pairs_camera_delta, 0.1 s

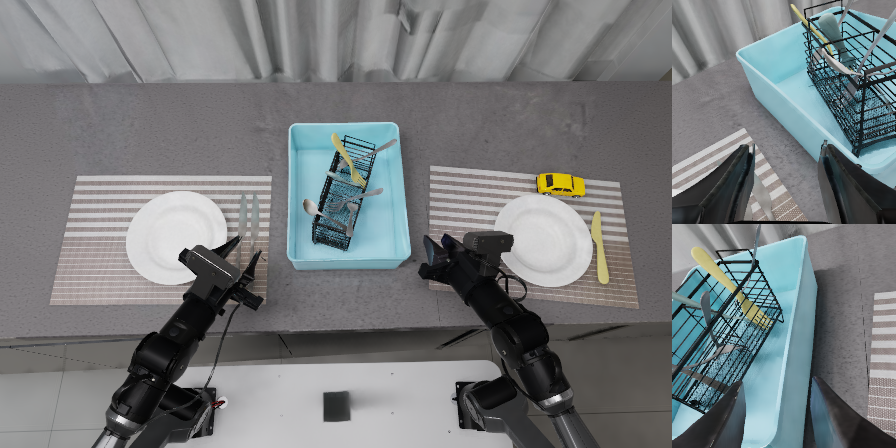R 183 33 833, -36 -59 73, 91 -3 42, 35. L -160 44 819, 41 -63 66, 84 55 1, 35. Camera 958, 2 -37 -93

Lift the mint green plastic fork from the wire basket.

R: position x=-26 y=-30 z=-34 rotation rx=-4.3 ry=-3.9 rz=+0.3 grip=-1 | L: position x=+41 y=-28 z=-32 rotation rx=+0.2 ry=-0.8 rz=+7.7 grip=-1
